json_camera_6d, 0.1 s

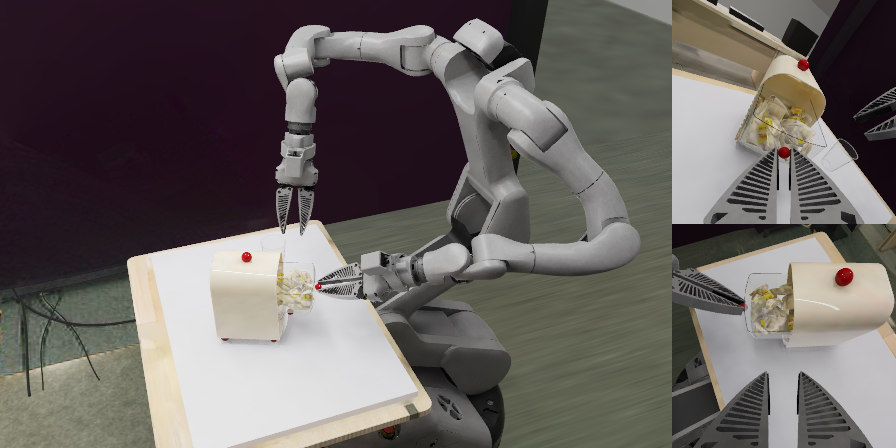R -108 11 1607, -8 97 25, -100 -9 3, 37. L -29 149 1522, -87 19 46, 4 -89 45, 14. Camera 1123, 0 -83 -56
{"right": {"position": [-0.108, 0.011, 1.607], "rotation": [-0.051, 0.246, -0.968, -0.995, -0.091, 0.030], "gripper": 0.037}, "left": {"position": [-0.029, 0.149, 1.522], "rotation": [-0.498, -0.407, -0.766, 0.040, -0.893, 0.449], "gripper": 0.014}}

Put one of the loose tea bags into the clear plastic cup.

{"right": {"position": [-0.092, 0.026, 1.582], "rotation": [-0.047, 0.279, -0.959, -0.995, -0.099, 0.020], "gripper": 0.031}, "left": {"position": [0.004, 0.148, 1.525], "rotation": [-0.500, -0.401, -0.767, 0.041, -0.896, 0.442], "gripper": 0.008}}
